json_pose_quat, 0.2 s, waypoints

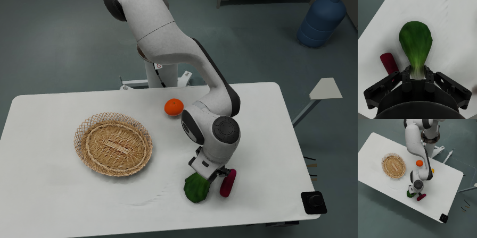R 695 18 40, -1 1 -100, -85 -53 0, 38. Camera 905 -168 887, -45 14 -88, 28 96 1
{"arm": {"position": [0.695, 0.018, 0.040], "rotation": [0.002, -0.875, 0.484, 0.004], "gripper": 0.038}}

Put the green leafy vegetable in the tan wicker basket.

{"arm": {"position": [0.697, 0.019, 0.087], "rotation": [0.004, -0.874, 0.487, 0.003], "gripper": 0.000}}
